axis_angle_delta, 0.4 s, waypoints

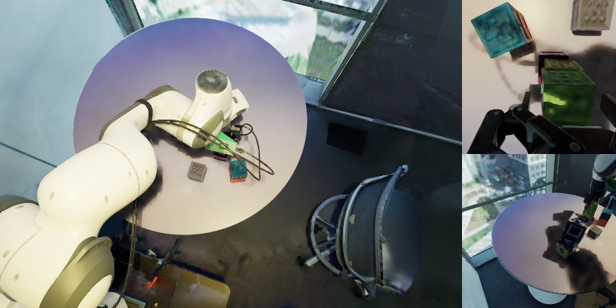R 637 -163 142, -1 -1 -100, -3 100 -1, 87. Camera 321 -304 1051, 28 9 -95, 30 -95 0

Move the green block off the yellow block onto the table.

position: -0.1 0.0 -0.1; rotation: 0.85 -0.51 -0.12 0.5; gripper: 8.8
